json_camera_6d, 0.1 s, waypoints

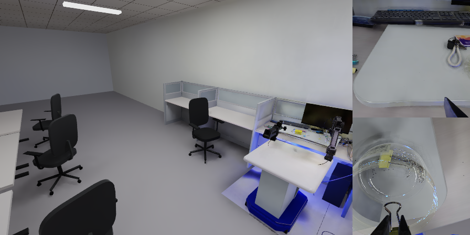R 2036 250 2189, -2 96 27, 35 26 -90, 11. L 1564 149 2502, 70 -1 71, 70 16 -69, 88. Camera 1150, 0 -94 -35
{"right": {"position": [2.036, 0.250, 2.189], "rotation": [0.937, -0.074, 0.341, 0.348, 0.263, -0.900], "gripper": 0.011}, "left": {"position": [1.564, 0.149, 2.502], "rotation": [0.106, -0.987, -0.122, 0.701, 0.161, -0.694], "gripper": 0.088}}

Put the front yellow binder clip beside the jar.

{"right": {"position": [2.036, 0.250, 2.189], "rotation": [0.938, -0.078, 0.339, 0.347, 0.256, -0.902], "gripper": 0.000}, "left": {"position": [1.564, 0.149, 2.502], "rotation": [0.106, -0.987, -0.122, 0.702, 0.161, -0.694], "gripper": 0.088}}
